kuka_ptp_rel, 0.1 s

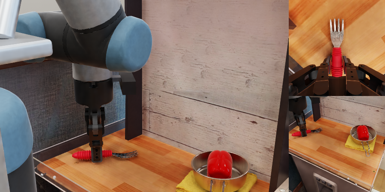R joints -171 -88 146 -148 -90 47, 296 183 23, 0 0 -100, -62 -79 1, 24. Camera -105 -339 354, 68 66 -31, 69 -72 0

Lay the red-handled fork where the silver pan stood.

PTP_REL {A1 0.00, A2 -0.06, A3 0.00, A4 0.18, A5 0.00, A6 0.00}
GRIP(41.6)
